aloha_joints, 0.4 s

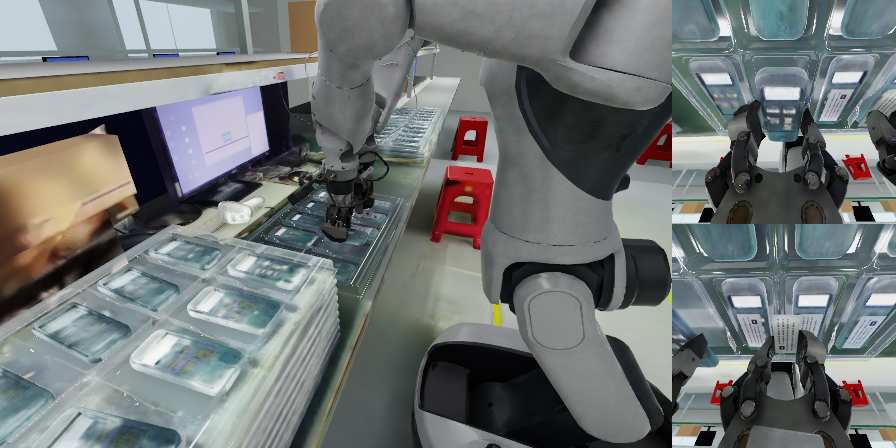R joints 29 -90 -55 -90 93 38 18, 374 -48 52, -1 0 -100, -3 -100 0, 29. L joints -22 -74 45 -93 -68 41 -26, 382 96 54, 0 -1 -100, -4 -100 1, 52. Camera 157 718 457, 31 -81 -50, -93 -36 0
[-0.377, -1.289, 0.778, -1.622, -1.183, 0.711, -0.455, 0.43, 0.511, -1.565, -0.955, -1.579, 1.620, 0.669, 0.317, 0.24]

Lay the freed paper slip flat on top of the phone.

[-0.349, -1.301, 0.783, -1.600, -1.180, 0.705, -0.438, 0.32, 0.516, -1.563, -0.954, -1.580, 1.618, 0.668, 0.319, 0.13]
